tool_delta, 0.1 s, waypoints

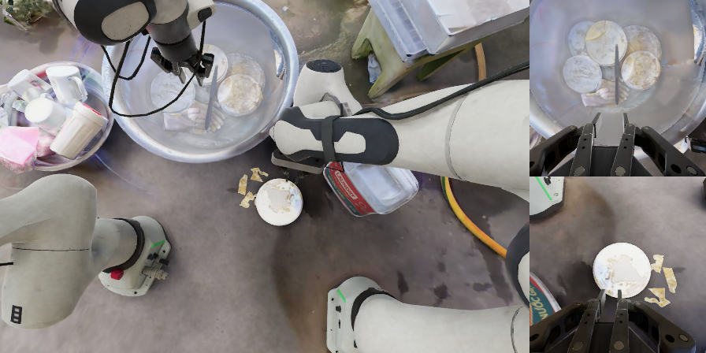R 82 781 151, -11 88 -46, -97 0 23, 24. L -182 617 369, -1 100 -4, 99 1 -13, 40. Camera 851, 0 98 19, 100 0 0

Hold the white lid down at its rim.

done
